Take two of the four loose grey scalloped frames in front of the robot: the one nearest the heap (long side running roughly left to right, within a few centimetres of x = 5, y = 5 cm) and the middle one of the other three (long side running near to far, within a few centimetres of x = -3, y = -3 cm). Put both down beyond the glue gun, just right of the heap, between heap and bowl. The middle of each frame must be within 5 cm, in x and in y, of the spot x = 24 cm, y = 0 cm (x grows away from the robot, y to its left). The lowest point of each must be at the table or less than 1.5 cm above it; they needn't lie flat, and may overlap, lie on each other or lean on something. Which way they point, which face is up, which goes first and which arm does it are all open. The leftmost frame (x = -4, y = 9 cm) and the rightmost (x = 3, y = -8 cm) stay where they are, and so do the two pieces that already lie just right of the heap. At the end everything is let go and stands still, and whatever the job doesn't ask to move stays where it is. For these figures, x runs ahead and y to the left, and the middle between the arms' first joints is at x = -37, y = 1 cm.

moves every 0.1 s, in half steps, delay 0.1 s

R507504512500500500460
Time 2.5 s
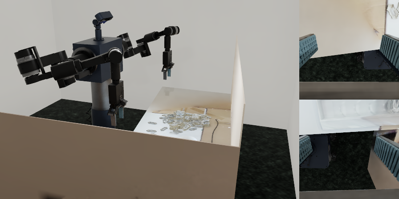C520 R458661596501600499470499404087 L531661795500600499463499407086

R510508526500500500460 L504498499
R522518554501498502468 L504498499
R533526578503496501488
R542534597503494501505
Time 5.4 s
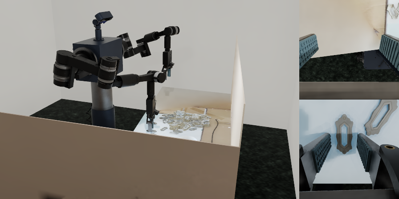C520 R500712684500600500481500402040 L531661795500600499463499407086

R498506501501502502495
R500502500501502502495
R499500498500500500495
R499500498500500500495
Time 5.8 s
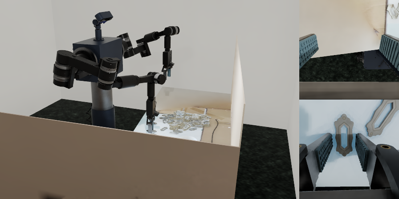C520 R500713684500600500480500402035 L531661795500600499463499407086

R500500500500500500495
R498500501500500500495
R500500500500500500495
R500500500500500500495
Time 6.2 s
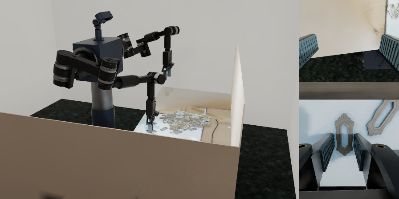C520 R500713684500600500480500402029 L531661795500600499463499407086

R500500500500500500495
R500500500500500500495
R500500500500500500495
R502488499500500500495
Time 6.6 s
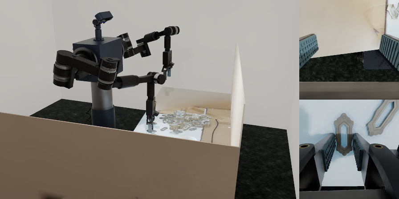C520 R500713684500600500480500402027 L531661795500600499463499407086

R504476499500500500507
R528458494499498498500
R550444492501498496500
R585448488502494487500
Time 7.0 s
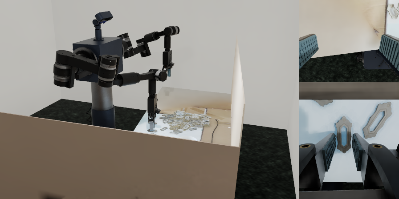C520 R505705683501600500481500402023 L531661795500600499463499407086

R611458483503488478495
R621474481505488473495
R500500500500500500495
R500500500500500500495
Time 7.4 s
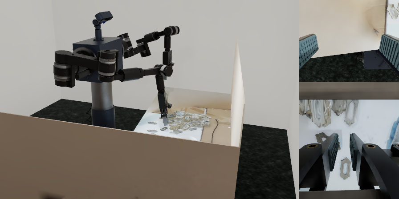C520 R521700680512599501486503401017 L531661795500600499463499407086

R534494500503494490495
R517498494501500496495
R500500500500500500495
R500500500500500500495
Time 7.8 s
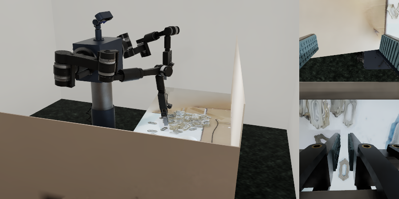C520 R524700681515599503489504401009 L531661795500600499463499407086

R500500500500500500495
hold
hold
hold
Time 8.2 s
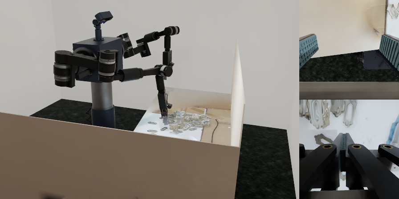C520 R524700681515599503489504401000 L531661795500600499463499407086

hold
R486498503499500503540
R470494505499502504540
R436494511498506513533
R409494514496508523513
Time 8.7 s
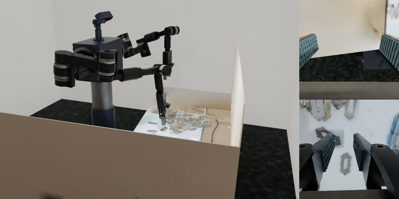C520 R517699682510599502486503401040 L531661795500600499463499407086

R420514514496506518500
R436534513498504511500
R464532507500502506500
R490526502
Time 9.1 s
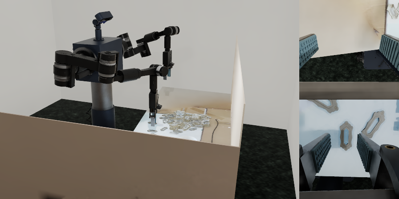C520 R504703685500600500483500401041 L531661795500600499463499407086

R498514501
hold
hold
hold
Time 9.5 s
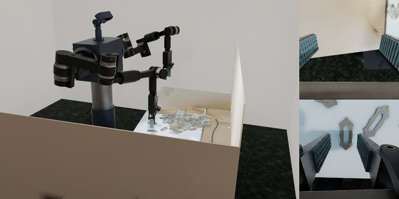C520 R503705685500600500483500401041 L531661795500600499463499407086

R493510498
R487522498500504500500
R489532500
R494538500
R498528501
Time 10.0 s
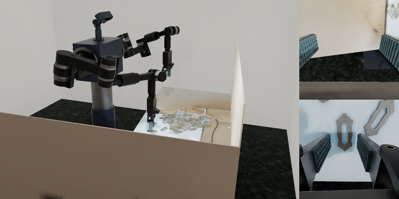C520 R501711685500600500481500402041 L531661795500600499463499407086

R498516501
R500506500499500498495
R500502500499500498495
R500500500500500500495
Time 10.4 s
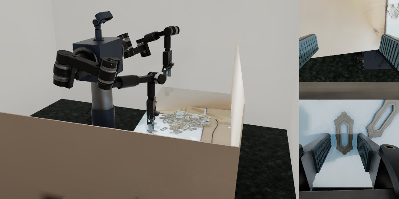C520 R501713684501600500481500402038 L531661795500600499463499407086

R500500500500500500495
R500500500500500500495
R500500500500500500495
R500500500500500500495
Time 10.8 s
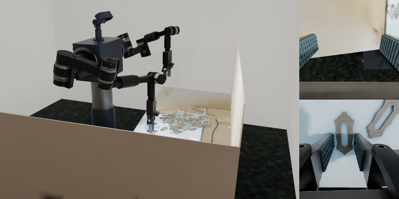C520 R501713684501600500481500402030 L531661795500600499463499407086

R500500500500500500495
R500500500500500500495
R500500500500500500495
R500500500500500500495
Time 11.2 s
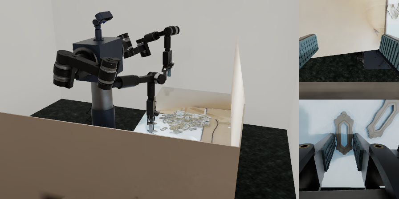C520 R501713684501600500481500402027 L531661795500600499463499407086

R502488499500500500495
R504478499500500500508
R526460495
R546444492501498496500
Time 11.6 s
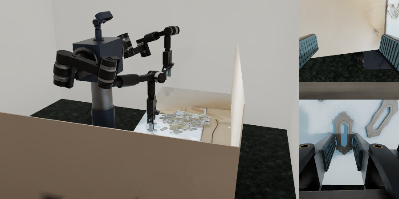C520 R502710684500600500481500402027 L531661795500600499463499407086

R581448488502494487500
R608458482503490480500
R620474479504488475500
R623488481503486473500
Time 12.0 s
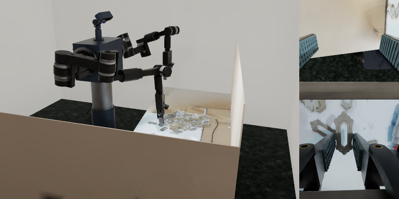C520 R521701681512599502488503401027 L531661795500600499463499407086

R622504479504486475500
R620516479504488475500
R603532484502492482500
R585544488502494489500
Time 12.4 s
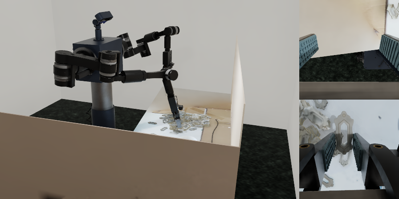C520 R547702676530595506499507400027 L531661795500600499463499407086

R554540495502498495500
R527532499
R513522502
R507516502
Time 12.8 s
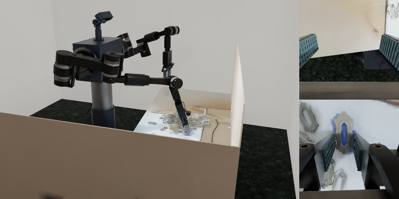C520 R558709674533594507501507400027 L531661795500600499463499407086

R503508501500500500516
R501502502500500500516
R500500500500500500512
hold
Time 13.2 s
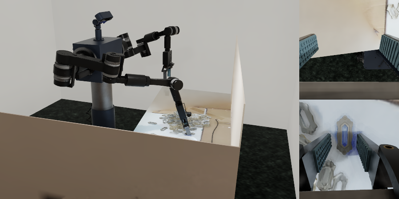C520 R559711674533594507501508400041 L531661795500600499463499407086

hold
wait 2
R496490501
R494478500
R474458505497486503500
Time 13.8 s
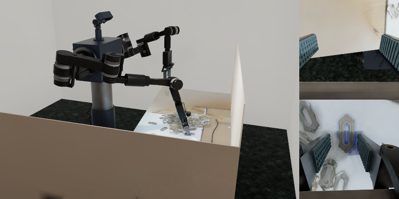C520 R558710675533594508501508400041 L531661795500600499463499407086

R457440509492472507500
R439444518488454513500
R421456529485438518500
R416474533484436521500
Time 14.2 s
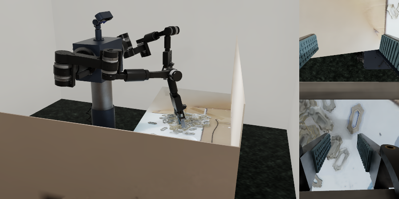C520 R547699678523597508529502404041 L531661795500600499463499407086

R418488537483438519500
R414506540485440518500
R414520538485442518500
R436532528490464512500
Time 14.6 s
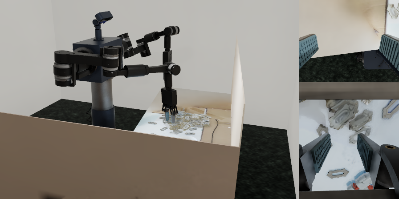C520 R528698685506600503571498429041 L531661795500600499463499407086

R455538523496482506500
R474532512499492503500
R489522504
R496510501
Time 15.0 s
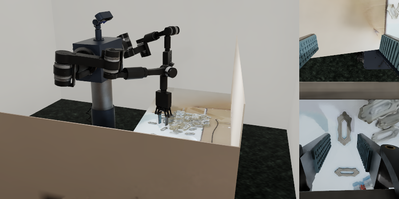C520 R520705690501600500580500440041 L531661795500600499463499407086

hold
hold
hold
R501512497
R501526497
